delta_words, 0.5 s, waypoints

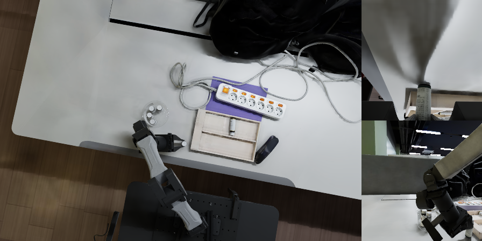R -10 1448 2, 58 81 -1, 2 0 100, 20. Camera 1508, -1 100 7, 100 1 0

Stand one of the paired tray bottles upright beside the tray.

R up 1 away 2 ccw 1 tipright 1 close 10
